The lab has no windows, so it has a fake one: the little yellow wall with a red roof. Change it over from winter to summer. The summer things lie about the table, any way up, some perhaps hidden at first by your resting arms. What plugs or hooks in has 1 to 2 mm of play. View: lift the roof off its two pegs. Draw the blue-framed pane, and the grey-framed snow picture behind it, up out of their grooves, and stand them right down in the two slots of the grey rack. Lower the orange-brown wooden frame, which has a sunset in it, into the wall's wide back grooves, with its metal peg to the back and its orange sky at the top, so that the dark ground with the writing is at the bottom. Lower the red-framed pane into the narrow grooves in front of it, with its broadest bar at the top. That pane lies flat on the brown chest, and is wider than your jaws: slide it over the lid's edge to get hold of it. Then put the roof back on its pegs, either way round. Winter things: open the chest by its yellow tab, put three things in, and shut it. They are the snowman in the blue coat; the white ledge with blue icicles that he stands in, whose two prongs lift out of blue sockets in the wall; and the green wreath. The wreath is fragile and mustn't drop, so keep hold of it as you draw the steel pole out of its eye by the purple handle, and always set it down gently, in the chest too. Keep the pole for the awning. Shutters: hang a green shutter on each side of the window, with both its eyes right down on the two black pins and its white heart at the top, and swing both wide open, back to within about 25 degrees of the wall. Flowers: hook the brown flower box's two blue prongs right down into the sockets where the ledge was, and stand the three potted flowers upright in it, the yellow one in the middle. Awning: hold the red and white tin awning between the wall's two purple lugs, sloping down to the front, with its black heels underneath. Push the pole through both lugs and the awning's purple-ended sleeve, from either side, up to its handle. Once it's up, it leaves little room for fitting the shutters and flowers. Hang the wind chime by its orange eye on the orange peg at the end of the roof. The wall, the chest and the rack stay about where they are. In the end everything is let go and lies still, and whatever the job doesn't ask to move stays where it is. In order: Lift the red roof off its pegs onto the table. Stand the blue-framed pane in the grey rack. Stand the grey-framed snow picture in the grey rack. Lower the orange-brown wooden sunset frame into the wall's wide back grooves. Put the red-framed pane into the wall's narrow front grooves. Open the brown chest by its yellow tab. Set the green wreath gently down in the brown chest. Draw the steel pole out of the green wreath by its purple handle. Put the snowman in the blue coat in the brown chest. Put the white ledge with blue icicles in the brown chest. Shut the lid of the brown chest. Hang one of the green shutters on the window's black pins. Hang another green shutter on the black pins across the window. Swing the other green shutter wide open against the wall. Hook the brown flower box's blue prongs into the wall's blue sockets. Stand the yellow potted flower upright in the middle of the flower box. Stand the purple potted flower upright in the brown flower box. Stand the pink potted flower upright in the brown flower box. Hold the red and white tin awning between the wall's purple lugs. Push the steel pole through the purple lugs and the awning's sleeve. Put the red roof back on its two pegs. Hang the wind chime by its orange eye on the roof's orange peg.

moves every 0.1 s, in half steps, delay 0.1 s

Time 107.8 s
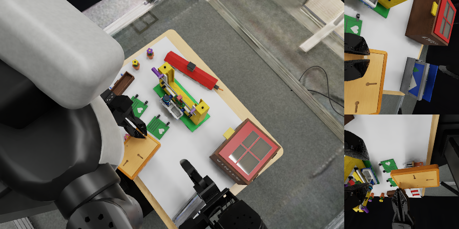C576 R511722266454566559458425552046e526618175 L479740292556566450444486418006e371667359

R491488535514502519500 L550450550499510494495
R491492532514502519500 L550450550499510494495
R489494531512502518500 L552450549499510494495
R493496517507502512500 L535466533499506494495
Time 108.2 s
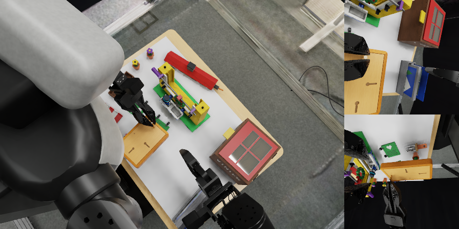C576 R510719274447553567470415543046e533618181 L487731301553564444438485423006e376666365

R493496517507502512500 L537468534499504497495
R493492529512502515500 L538462537497508498495
R491494535512502518500 L555448551497508493495
R494500520507502512500 L535466533499506497495
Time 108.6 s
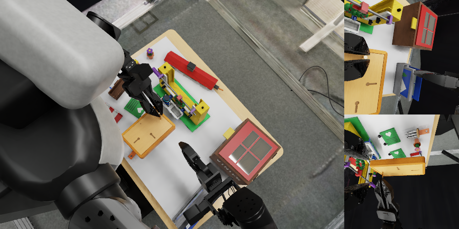C576 R508716281444541572479409536046e538620188 L493725308551562440434484427006e382665369

R493500517507502512500e509518518 L537466534501506496495
R493494524512502515500e512524525 L538460530498508496495
R494494527510502514500 L544460539499506494495
R494496523508502510500 L536466529498506496495
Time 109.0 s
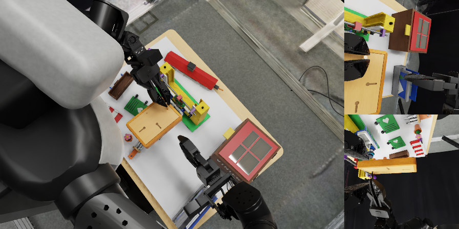C576 R507715285441531575488405530046e541623193 L499719315549561438430485430006e387664373

R498498513506500506500 L522478517
R499500509504500505500 L520478513499502497495
R499498512504502505500 L517480511498504499495
R498498511504502505500 L520478513
